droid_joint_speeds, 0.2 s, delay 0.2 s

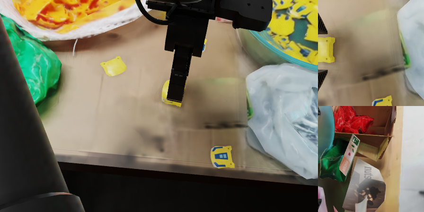R joints 3 -10 -34 -149 -7 66 43, 486 -338 286, 94 26 -24, 27 -96 1, 108. L joints 73 156 53 -94 44 41 -47, 461 105 45, 0 0 -100, -97 24 0, 52. Camera -10 199 702, 54 -7 -84, -4 -100 6

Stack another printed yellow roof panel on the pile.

[0.00, 0.00, 0.00, 0.00, 0.00, 0.00, 0.00, 0.00, 0.37, -0.05, 0.70, -0.51, 1.15, 0.99, 1.26, 0.51]
